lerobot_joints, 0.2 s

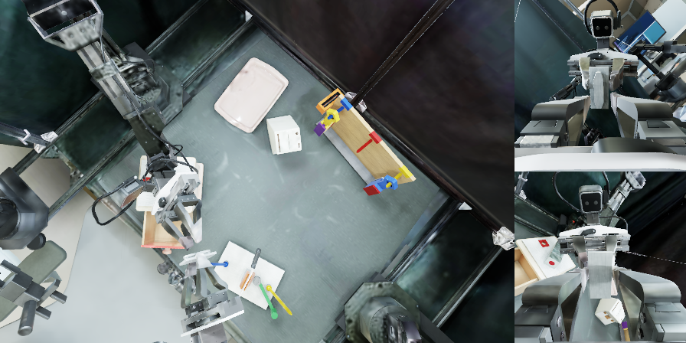R joints 42 4 5 -80 66 50, -168 2 344, 40 89 -23, 71 -14 69, 26. L joints -18 -5 48 4 -61 43, -149 35 325, -35 -88 30, -73 6 -68, 24. Camera -29 -15 885, 11 10 -99, 69 -72 0
{"right_j1.pos": 42.2, "right_j2.pos": 3.6, "right_j3.pos": 5.5, "right_j4.pos": -79.8, "right_j5.pos": 65.7, "right_j6.pos": 50.3, "right_grip.pos": 43, "left_j1.pos": -17.8, "left_j2.pos": -5.3, "left_j3.pos": 48.0, "left_j4.pos": 3.8, "left_j5.pos": -60.5, "left_j6.pos": 43.0, "left_grip.pos": 39}

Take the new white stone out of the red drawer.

{"right_j1.pos": 42.2, "right_j2.pos": 3.6, "right_j3.pos": 5.5, "right_j4.pos": -79.8, "right_j5.pos": 65.7, "right_j6.pos": 50.4, "right_grip.pos": 0, "left_j1.pos": -17.6, "left_j2.pos": -6.8, "left_j3.pos": 50.7, "left_j4.pos": 3.9, "left_j5.pos": -62.0, "left_j6.pos": 42.9, "left_grip.pos": 40}
